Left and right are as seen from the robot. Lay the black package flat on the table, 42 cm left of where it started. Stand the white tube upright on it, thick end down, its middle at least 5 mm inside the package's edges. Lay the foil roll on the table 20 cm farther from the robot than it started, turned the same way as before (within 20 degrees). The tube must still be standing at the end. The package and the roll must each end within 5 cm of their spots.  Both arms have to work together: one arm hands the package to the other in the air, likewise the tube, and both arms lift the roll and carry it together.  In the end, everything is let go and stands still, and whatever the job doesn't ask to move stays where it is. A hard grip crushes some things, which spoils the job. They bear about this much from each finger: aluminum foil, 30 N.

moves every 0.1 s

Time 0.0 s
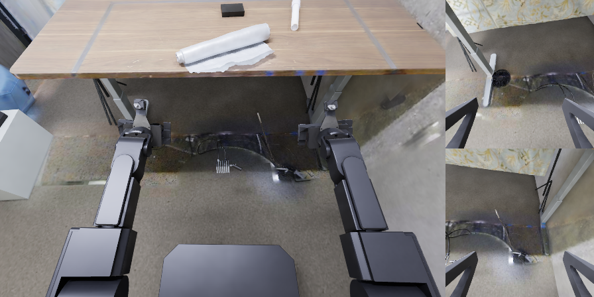C560 R572630349511553584598482499099e577606231 L436631352493553584599513500099e427607234

R499495500499497500500 L501495500500503500500
R498490501499494501500 L501492499499505499500
R499477502499490501500 L500480500499510499500
R501465504499486500500 L500470502500514499500
R502454508501483500500 L498461505502516500500
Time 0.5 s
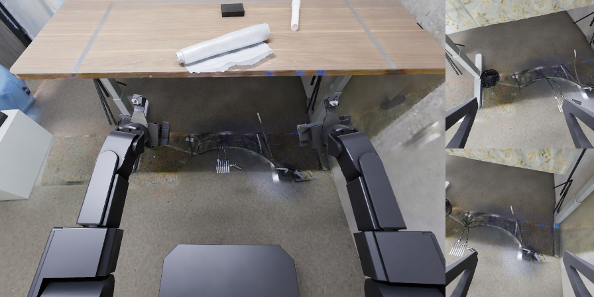C560 R567628348495559581598487516099e582604232 L439628351509558581598508484099e422605235

R501452510501483501500 L501459507502517500500
R502454509500484501500 L501461506501517500500
R501457507499483501500 L502463505501517499500
R501458507499483500500 L502464504501516499500
R502459508499484500500 L502465504500516500500
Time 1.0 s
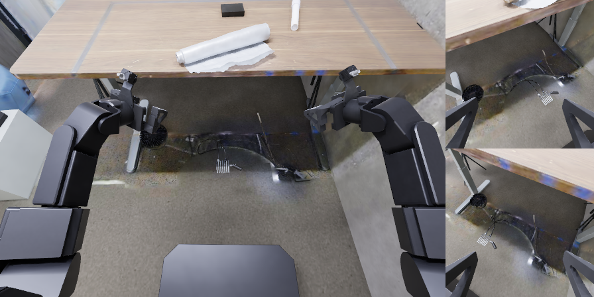C560 R563605349461560570586496551099e598595242 L444609352540558571586502449099e406597244

R501462507499484501500 L502466504500517500500
R501469506497484501500 L501468506500517499500
R501473506496484499500 L503474504498516500500
R501473508497484498500 L508478503498515501500
R499474509498484497500 L518478501499516501500
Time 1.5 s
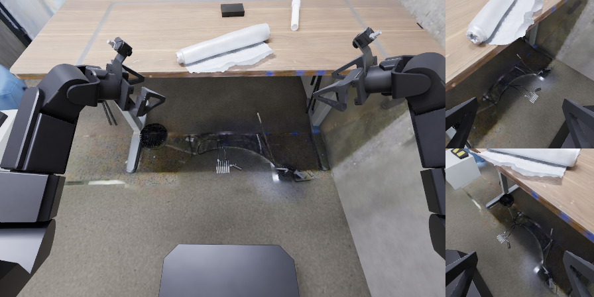C560 R559588350439561551564500577099e607582256 L451592352563557553564500423099e398586257

R500477510498484496500 L524480500499517501500
R498478509498483496500 L527480499499517502500
R499478510498484495500 L528481499499517502500
R500478510498485496500 L529480499500518501495
R499478510498485496500e511450532 L530480500499517501495
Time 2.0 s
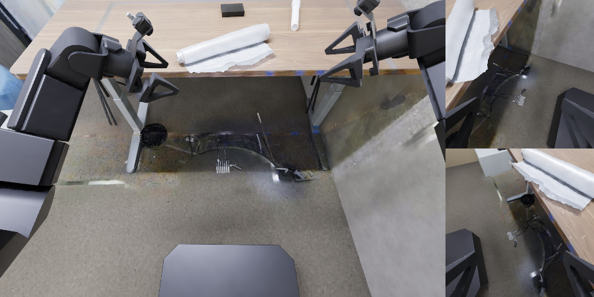C560 R553575353427563526533499594099e610566273 L466581349575560528534501406096e398577272

R500479510498485495500e510444532 L531481500499517501500
R504479509498484493500 L535480498499518501500
R502479509498485495500 L536482498499517501500e507468536
R500482510497487495500 L534481499499517501500e507464535
R497489509497491496500e491452525 L521488500499512502500
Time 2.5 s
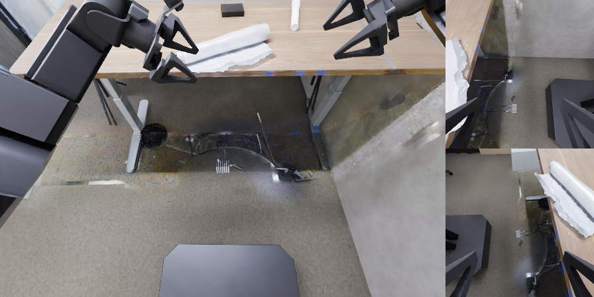C560 R551563355425566503503498600099e610542288 L481570346579562503502502400094e401563288

R496494508498494496500e491459519 L514493504499506501500
R502500504499497496500 L511498500498504499500e502488509
R503502504 L506503500e499492504
R500503502 L499502501
R498502501 L497499503
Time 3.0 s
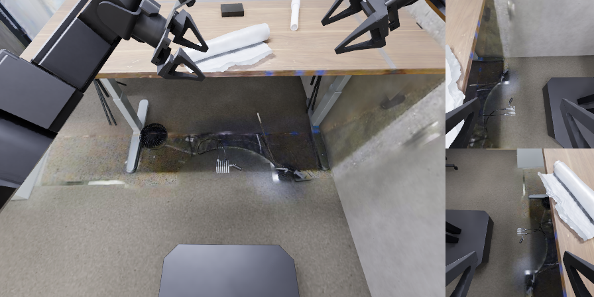C560 R552562356427569500498499600099e609534292 L486570345579562497496500400094e403559292

R498502501 L497499503
R498502501 L496499503
R498501501 L497499502
L498499502
hold
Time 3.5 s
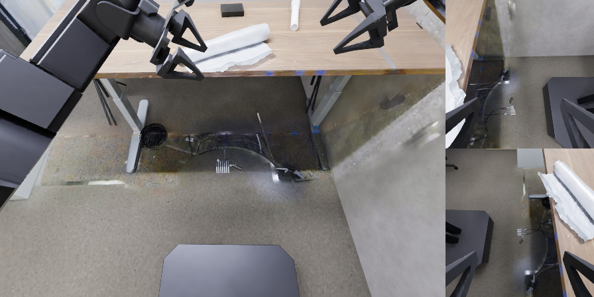C560 R551562356427569500498499600099e608534292 L485570346579562497497500400094e403559292

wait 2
B505501500
B510502500
B514503500
B518503500
B519504500
B520504500
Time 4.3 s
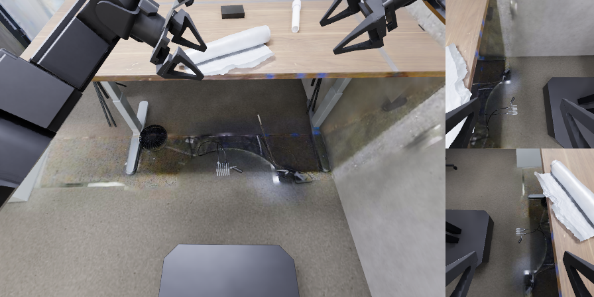C560 R555562356428569499498499600099e613533293 L489570346579562498498500400094e407558291

B520505500
B520505500
B520505500
B520505500
B520505500
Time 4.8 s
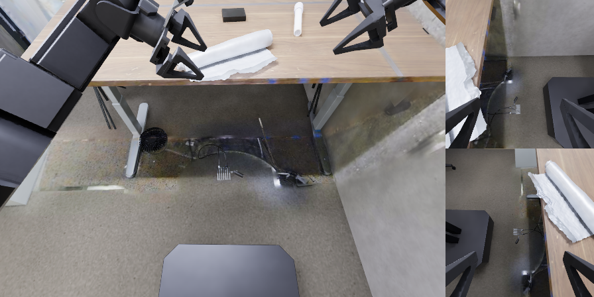C560 R556563355428569499498499600099e614534291 L490570345579562498497500400094e408559291

B520505500
B520505500
B520505500
B520505500
B520505500
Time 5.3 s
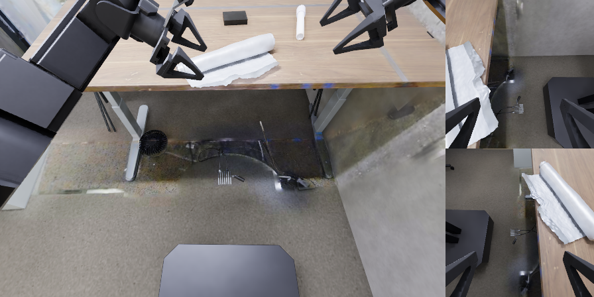C560 R555559356428569499498499600099e613531293 L489567346579562498498500400094e407556292

B520505500
B520505500
B520505500
B520505500
B519505500
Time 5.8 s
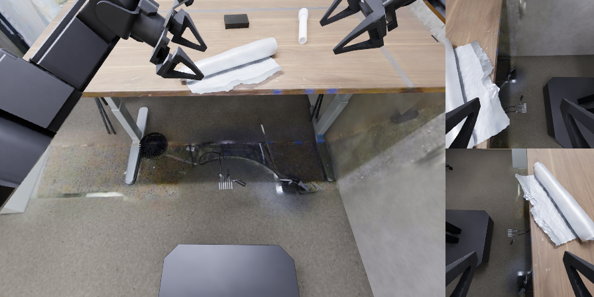C559 R555566354428569499498499600099e613538290 L489574343579562498498500400094e408562288

B519505500
B519505500
B520505500
B520505500
B520505500
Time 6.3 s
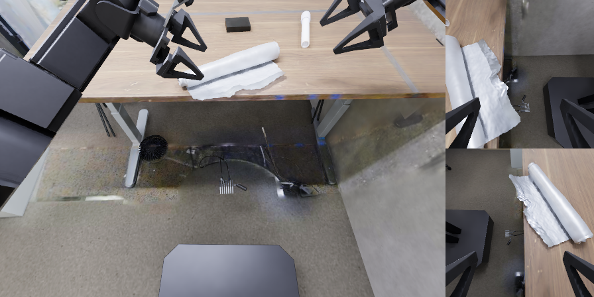C560 R556563357428569499497499600099e614535293 L490571346579562498498500400094e408559291

B520505500
B520505500
B520505500
B520505500
B520505500
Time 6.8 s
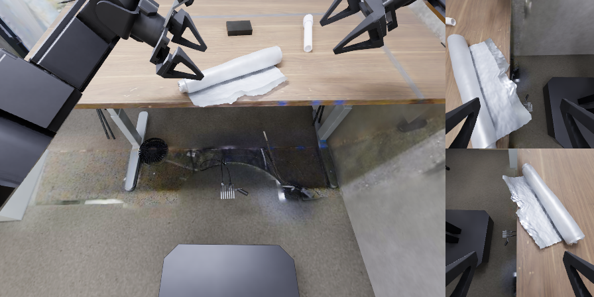C559 R555562357428569499498499600099e613534294 L489570347579562498498500400094e407558292

B520505500
B520505500
B520505500
B520505500
B520505500
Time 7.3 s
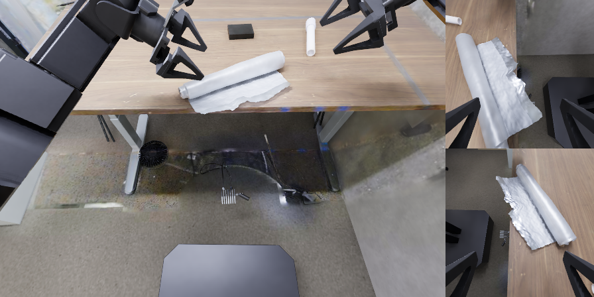C560 R557562355428569499498499600099e615534291 L491570344579562498497500400094e410559290

B520505500
B520505500
B519505500
B519505500
B519505500
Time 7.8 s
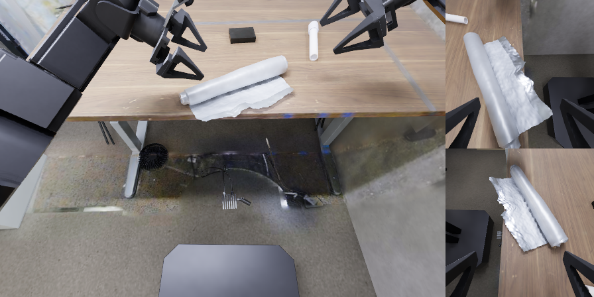C559 R554564357428569499498499600099e612535294 L488572347579562498498500400094e407560292

B520504500
B520504500
B520505500
B520505500
B520505500
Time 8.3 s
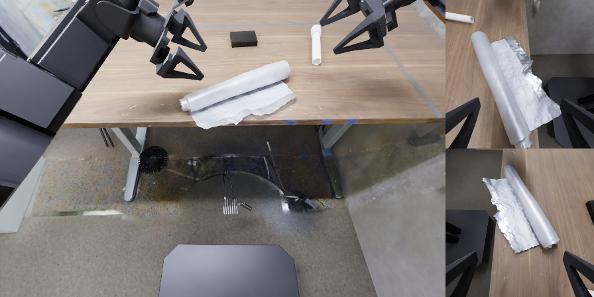C559 R557567359428569499498499600099e615539295 L491575349579562498498500400094e409564294

B520505500
B520505500
B520505500
B520505500
B520505500
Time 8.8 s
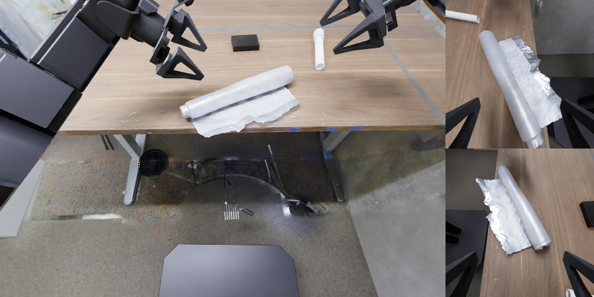C560 R556563357428569499498499600099e613535293 L490571346579562498497500400094e408560292

B520505500
B520505500
B520505500
B520505500
B520505500
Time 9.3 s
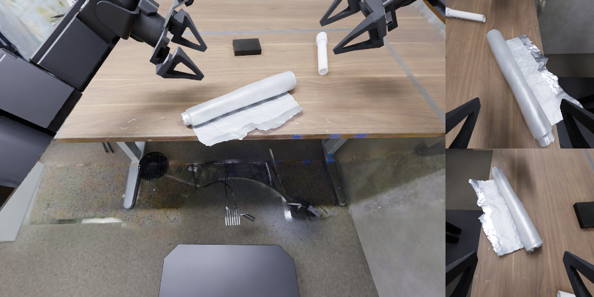C559 R555561356428569499497499600099e613533293 L489569346579562498498500400094e407557291

B519505500
B519505500
B519505500
B520505500
B520505500
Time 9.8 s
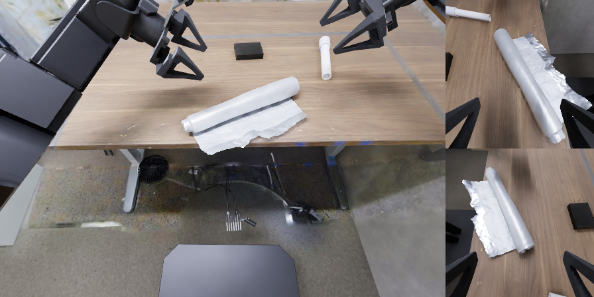C560 R557560360428569500499499600099e614531296 L490568350579562497497500400094e408556297

B520505500
B520505500
B520505500
B520505500
B520505501
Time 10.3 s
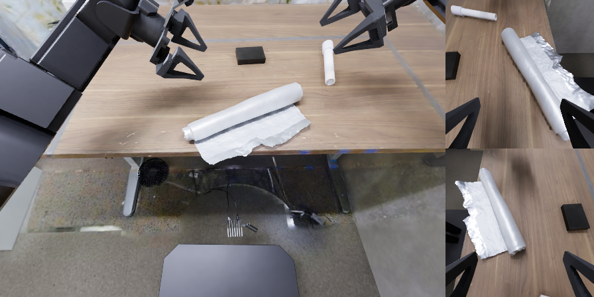C560 R556562360428569499498499600099e614533296 L490569349579562498498500400094e408558295

B520505501
B520505500
B520505500
B520505500
B520505500
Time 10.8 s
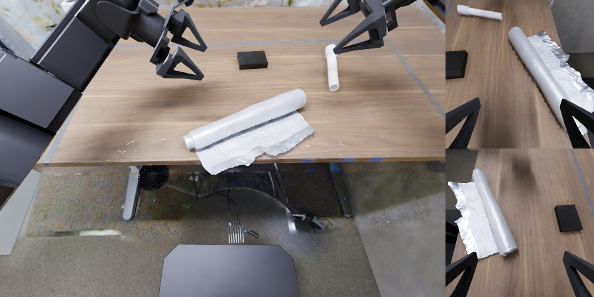C560 R558561354428569499498499600099e615533290 L491569344579562498497500400094e409557290

B520504500
B520504500
B520505500
B519505500
B519505500
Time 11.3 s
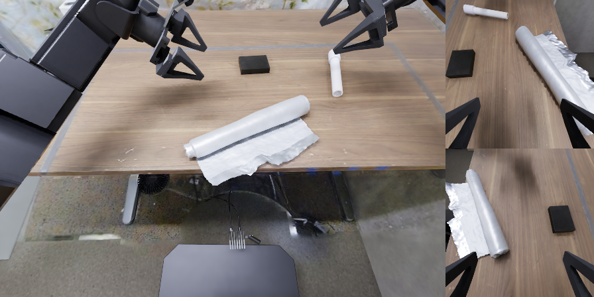C560 R558561357428569499498499600099e615533293 L492569347579562498498500400094e410558292

B520505500
B520505500
B520505500
B520505500
B520505500
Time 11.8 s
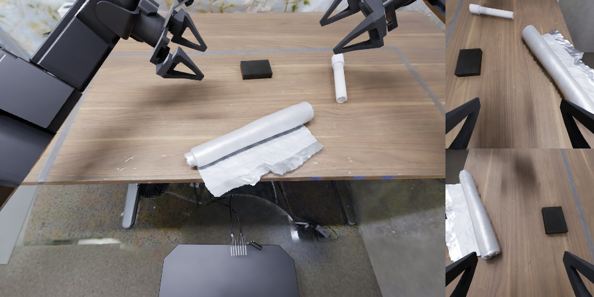C560 R557560355428569499497499600099e615532291 L491568344579562498498500400094e410557289

B520505500
B520505500
B520505500
B520505500
B520505500
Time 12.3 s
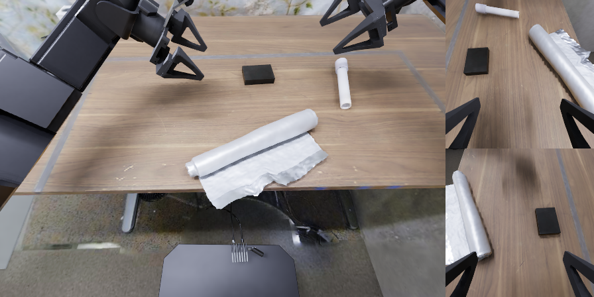C560 R555563356428569500499499600099e612534292 L489571346579562498497500400094e407559292

B520505500
B520505500
B519505500
B519505500
B519505500
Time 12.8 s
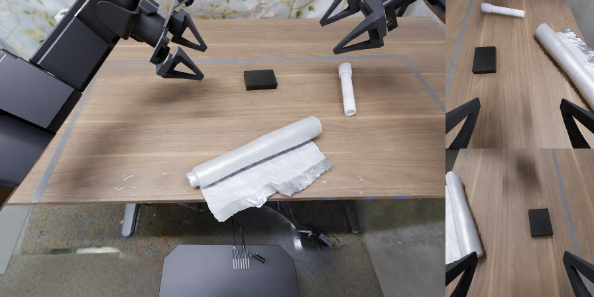C560 R555562355428569499497499600099e614533292 L490570345579562498498500400094e408558290

B515504500
B510503500
B506502500
hold
hold
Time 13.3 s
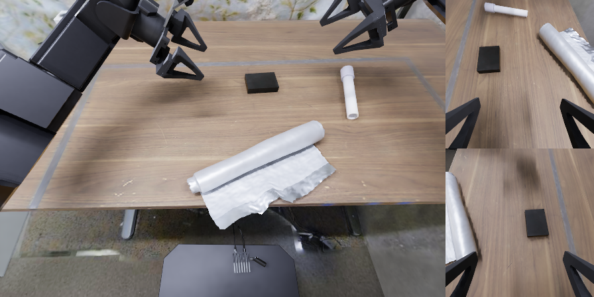C560 R556559358428569500499499600099e613530294 L490567348579562497497500400094e408555295

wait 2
B505499500
B510497500
B514495500
B517492500
B518491500
B518490500
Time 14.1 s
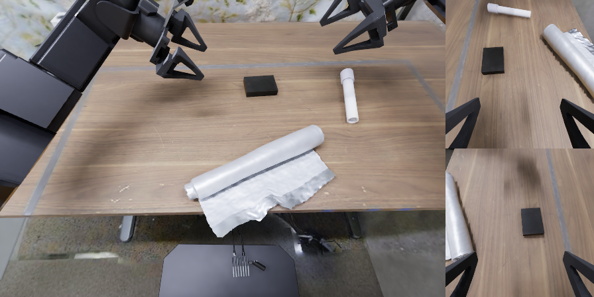C560 R556562355428569499498499600099e613533291 L489569345579562498497500400094e408558291

B518490500
B518490500
B518490500
B514493500
B510495500
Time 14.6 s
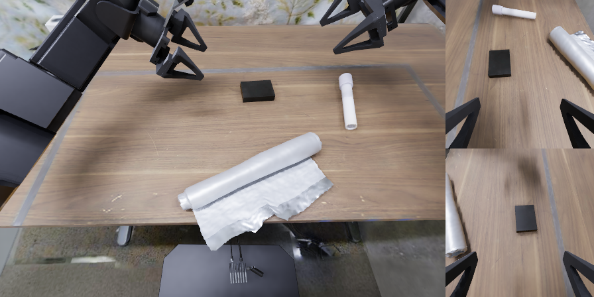C560 R552562356428569499498499600099e610534292 L486570346579562498497500400094e404558292

B505497500
hold
hold
hold
R497506501
R494511502499499501500
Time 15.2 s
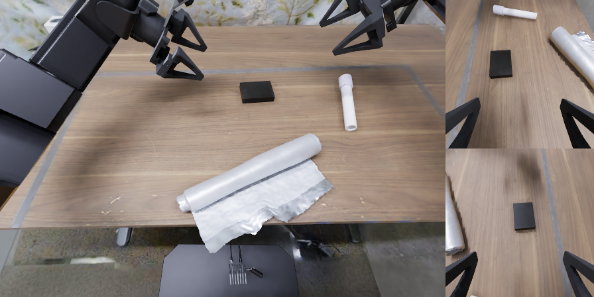C559 R555568360429570500498498600099e612539296 L490575349579562498497500400094e408563295

R486521503499499504500
R482533504498499504500
R484533500496499505500e485520505
R485532502497500504500e484519505
R489516503498499503500
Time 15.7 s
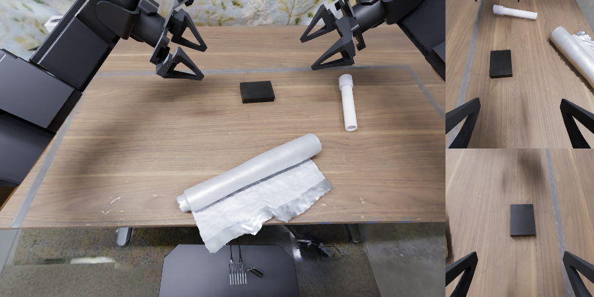C559 R548578362426567498495498600099e605546299 L490575349579562498497500400094e408563295

R487509501497500505500
R496512499 Le496499503
R502512499 Le496502503
R503515498e501515498 L498500500
R499505500499499501500e498510502 Le495498505
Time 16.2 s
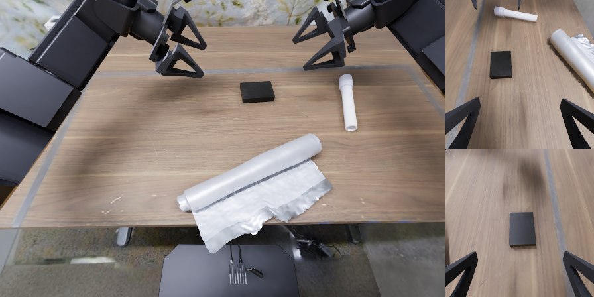C559 R545579362423564496494499600099e603547300 L490572350579561498498499400094e407563295

R499516500e499514502 L499504500e495503504
R500521500e499518501 L497515498e498514501
R500528500e500522499 L501515497e502522499
R495520501499500501500e498513503 L502513497e500512502
R498528502e499513501 L504513497e501518499
